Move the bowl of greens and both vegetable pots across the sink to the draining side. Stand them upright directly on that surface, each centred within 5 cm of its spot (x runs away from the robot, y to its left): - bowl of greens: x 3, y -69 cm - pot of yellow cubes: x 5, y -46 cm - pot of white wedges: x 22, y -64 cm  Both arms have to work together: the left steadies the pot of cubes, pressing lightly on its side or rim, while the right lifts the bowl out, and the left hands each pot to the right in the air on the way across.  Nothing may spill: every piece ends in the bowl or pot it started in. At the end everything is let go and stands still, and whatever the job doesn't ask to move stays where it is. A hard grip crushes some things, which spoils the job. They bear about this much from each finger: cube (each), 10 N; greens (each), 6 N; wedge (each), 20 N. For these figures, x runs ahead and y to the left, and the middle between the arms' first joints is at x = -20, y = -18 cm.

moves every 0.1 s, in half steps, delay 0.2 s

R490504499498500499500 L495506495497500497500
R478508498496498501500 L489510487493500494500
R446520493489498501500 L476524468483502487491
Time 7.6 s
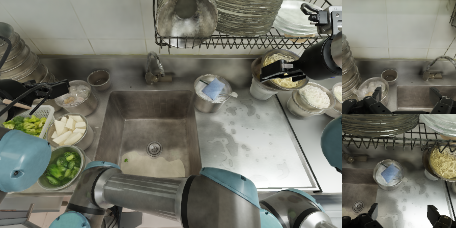C559 R576584329498588548600501502087 L416588328500555583600498501088

R418530489482496503500 L462536452473504478491
R380542485474494505500 L448552433463506471478
R348552480467492505500 L438562418456506465478
R324562475463490506500 L432568410451508459471
R310566474459490507500 L430572403448508456475
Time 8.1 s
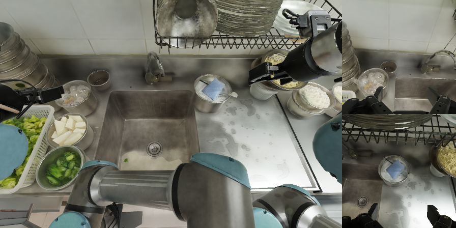C559 R567587328497591542600502504087 L412592323505564577600491501081

R302570471457490507500 L428574401446508456470
R298570470457488507500 L426576400446508456476
R297570468455488506492 L426580400446508456470
R296570465455488506492 L426584402446508456476
R296572465455488506486 L427588405445506458470
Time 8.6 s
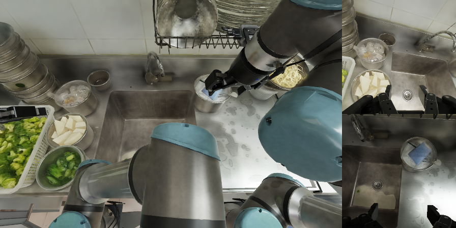C559 R539597325491597522599507508087 L401603309524579557595469503051

R296572464455490506486 L429592405447506458476
R297572462454490508487 L430596408449506461470
R297570460454490508488 L430600410449508461476
R298570458452488507487 L432604410451508461477
R298570456452488507487 L431608412453508462483
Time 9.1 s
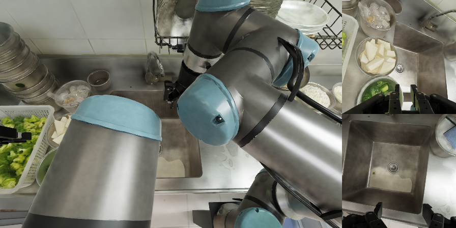C559 R508608320487599498598513512074 L390617295544584533586450511021

R299570454452488509486 L435612415455506462489
R300572452452488509487 L434616417454506464495
R302572451450488509486 L441612423457506467500
R303570449450488509487 L443608428459506468500
R303570447448486508487 L456588442468504474500
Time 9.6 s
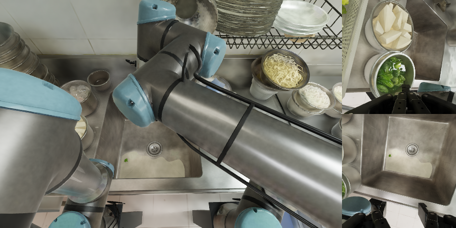C559 R478619313484595472597520514058 L380633282561578511575438522000

R306570445448486508487 L465570455474504480500
R307570442448486508487 L477546471485502487500
R309570440448486508487 L484528483491502493500
R310570438448488508486 L490516491
R312570439448488508487 L495508496
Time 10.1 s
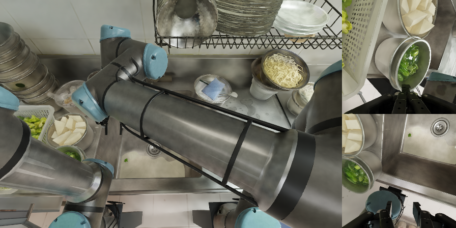C559 R449630305483583447595528514042 L374646273571570497568433531001

R327564443452488507490 L497504497
R344558450456490508491
R378546460465492507500
R407534470474494505500
R439522479482496503500
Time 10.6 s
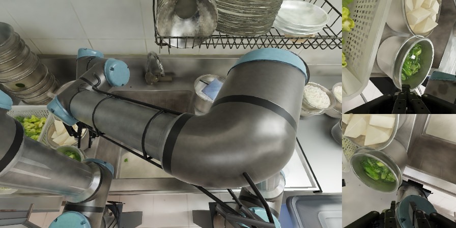C559 R422639297484566426593536512027 L373647273572570496567433531001

R464514488489498501500
R481508493
R490504497
R494502498
hold
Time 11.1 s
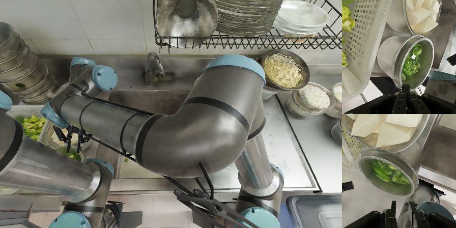C559 R413643294484558420592538510026 L373647272572570496567433531001

hold
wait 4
R505506495498498499500 L502510501
R510514488496496499500 L504520501
R517532476491494495500 L506544502500502500500
R524546465487490494500 L510564503502504501500
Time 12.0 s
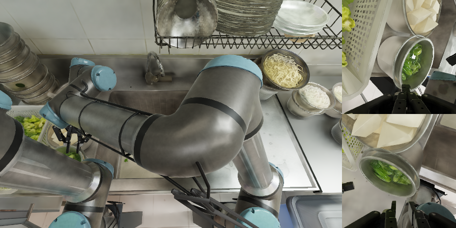C559 R412643294485558420592538510026 L373647272571570496567433531001

R522560458485490494500 L515576504
R519570455487492494500 L519582505502506501500
R511564461491494495500 L521566506
R505556468493496496500 L523548506
R500542477 L521530506
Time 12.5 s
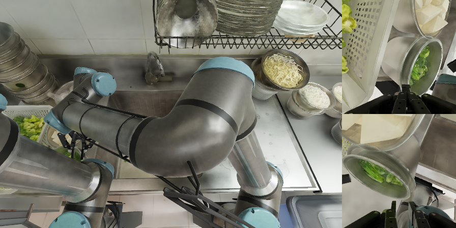C559 R415650289489553416592537512026 L375656273571570496568433530001

R498530485 L521518508
R498520491 L519510507
R499512496 L519506507
R501506498 L513504506
R501504498 L509502505
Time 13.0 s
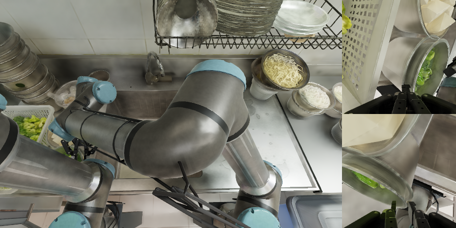C559 R415656285491552415593536512026 L377660274571570495568433529001

L506502502
L504502501
L504502501
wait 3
R500498500500500500483
R499498502500500500483
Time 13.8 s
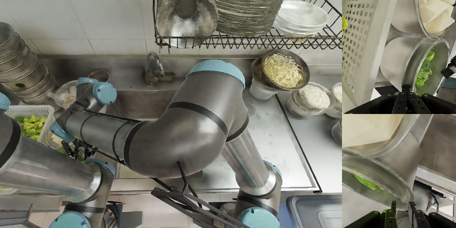C559 R415657285491551415593536512026 L379661274571570495569433529001

R500498500500500500474 L504502501
R500498500500500500474 L504502501
R500500500500500500489 L506502502
R500500500501500502491 L506502502
R500492500501500502494 L506502502
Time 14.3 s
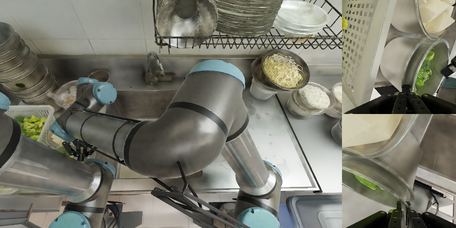C559 R415657285492551415593535512007 L379661274571570495569433529001

R500484500501500502494 L506500502
R500456500500500500494 L504500501
R500432500 L504500501
R502404509 L504502501
R506384516 L504502501
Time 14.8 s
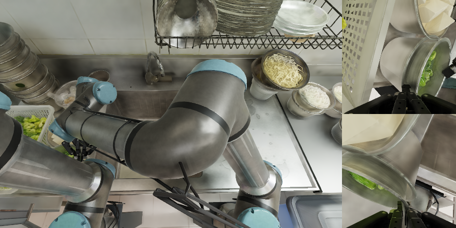C559 R415655285491552415592536512006 L379661275571570495569433529001

R510378532 L504502501
R516376546
R516394548
R514412546
R512440532
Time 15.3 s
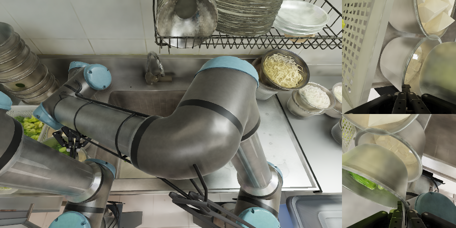C559 R416639288491551415593536512006 L380661275571570495568433529001

R507462521
R505480512
R503490505
R501494502
hold
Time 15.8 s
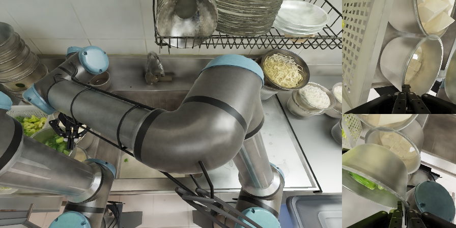C559 R417630293491551415593536512006 L380661275571570495568433529001

hold
hold
hold
hold
hold
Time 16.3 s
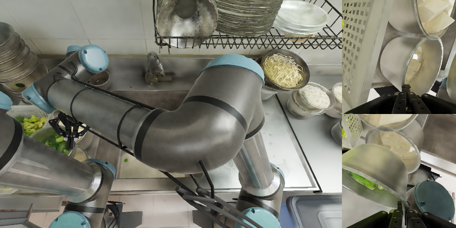C559 R418629293491551415593536512006 L380661275571570495568433529001

hold
R504500501500504500494
R508500500500508500494
R521498500500522500494
R531496500500534500494
R544492500501550498494 L496488499
R554490499501562498494 L492478498
R558488500501570498494 L489464501499502510500
R563486499499576498494 L484454504500504521500
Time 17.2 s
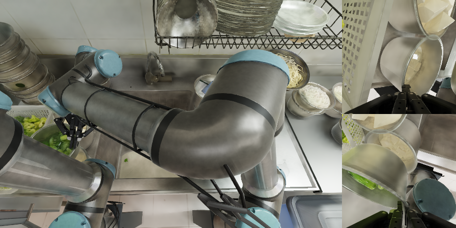C559 R421629293480552417593536500006 L380661275571570495568433529001

R560484500499578498494 L488454513497508539500
R560484502499580498494 L492460523497510553500
R571498512499576498494 L494466529496514565514
R585512522499570498494 L497472534495514571508
R614544538498556499494 L496482536493516575516
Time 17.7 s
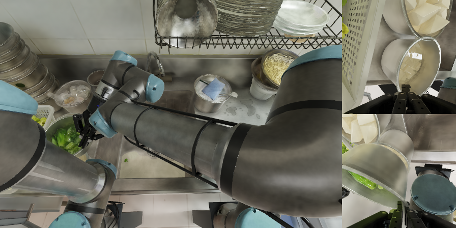C559 R429627294451553431587534465006 L378655276561579493578443527001

R639572554498542499494 L494490538495516577516
R660598566500528500494 L493498533495514569517
R673614571500520500494 L492504527496512559513
R686618569500514500494 L495504519499508541511
R694618565500512500494 L497504512499504527508
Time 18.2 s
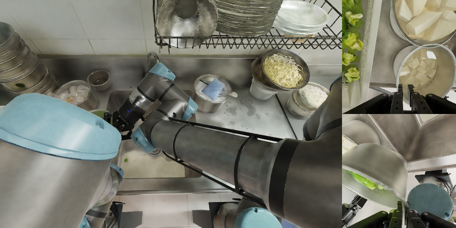C559 R447634300434553447574534442006 L378652281526595486595477521015

R707606546498510499494 L496502507500502515500
R717594528498508499494 L497500503500500506500
R726568501
R733546478
R736528458
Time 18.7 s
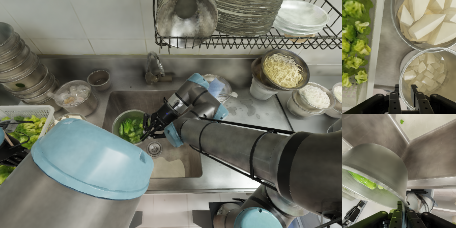C559 R477651310431554451571534438006 L378653283512598485598490519025

R737518446
R738510436
R737506432
R738502430
R736500427
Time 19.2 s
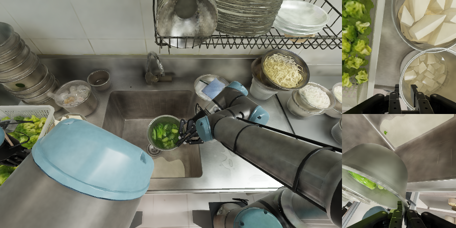C559 R512656305431554452570534437006 L378653283512598485598491519025

R736498429
R736498429
R737498432
R739500434
R740502439
